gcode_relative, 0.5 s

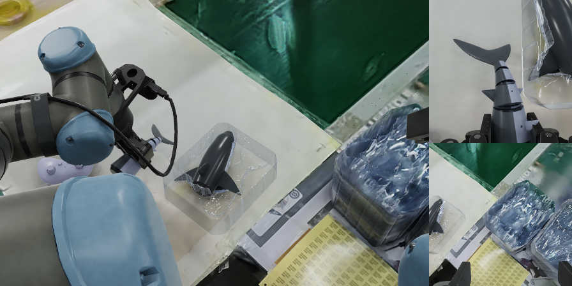R 376 -260 430, 47 0 -88, -1 -100 0, 87. L 526 186 99, 7 -21 -97, -57 -81 14, 40. Camera 23 -7 899, 56 5 -82, 9 -100 0

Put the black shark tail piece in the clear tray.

T2 G91 G1 X0.0 Y0.1 Z26.4 A0.8 B-10.4 C1.1 S0.3
